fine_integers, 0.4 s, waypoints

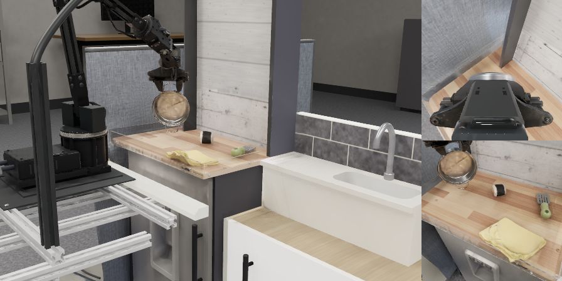R 298 120 144, 47 55 -69, 76 -65 0, 36. Camera -426 -921 322, 62 75 -25, 77 -64 1
29756,11978,14430,-23799,-10993,-10200,3576

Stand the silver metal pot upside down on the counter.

30065,12932,12806,-21426,-10366,-13073,0
